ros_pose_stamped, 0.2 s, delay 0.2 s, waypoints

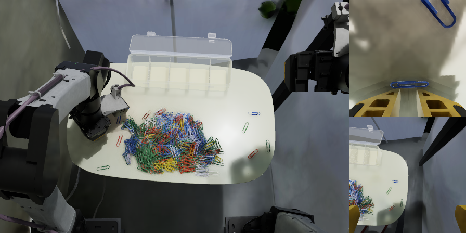R 275 -269 326, 49 0 -87, 3 -100 2, 94. L 261 207 9, -17 14 -98, -79 -62 4, 14. Camera 9 -5 878, 31 0 -95, -1 -100 0
right_pose: {position: {x: 0.2746, y: -0.2692, z: 0.3261}, orientation: {x: 0.967, y: 0.018, z: 0.255, w: 0.003}}
right_gripper: {position: 0.0940}
left_pose: {position: {x: 0.2614, y: 0.2074, z: 0.0091}, orientation: {x: -0.893, y: 0.436, z: 0.106, w: 0.027}}
left_gripper: {position: 0.0140}

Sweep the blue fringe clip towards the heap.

right_pose: {position: {x: 0.2747, y: -0.2692, z: 0.3264}, orientation: {x: 0.967, y: 0.018, z: 0.256, w: 0.003}}
left_pose: {position: {x: 0.2736, y: 0.1978, z: 0.0131}, orientation: {x: -0.787, y: 0.610, z: 0.083, w: 0.044}}
left_gripper: {position: 0.0138}
